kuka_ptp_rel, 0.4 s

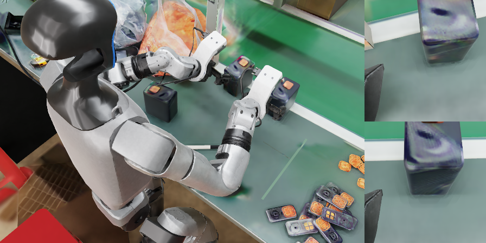R joints -36 -30 23 7 56 38 -29, 423 -149 109, 86 3 -50, 5 -100 2, 79. L joints -49 17 -34 8 -68 47 56, 410 25 119, 82 -7 -57, -10 -99 -3, 83. Camera -194 -421 825, 44 43 -79, 70 -71 0

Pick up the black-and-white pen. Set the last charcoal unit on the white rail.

R: PTP_REL {A1 17.91, A2 12.20, A3 0.25, A4 -26.82, A5 6.23, A6 7.06, A7 -35.41}
R: GRIP(58.6)
L: PTP_REL {A1 17.02, A2 32.50, A3 12.18, A4 -27.31, A5 -2.72, A6 7.56, A7 -38.66}
L: GRIP(84.0)
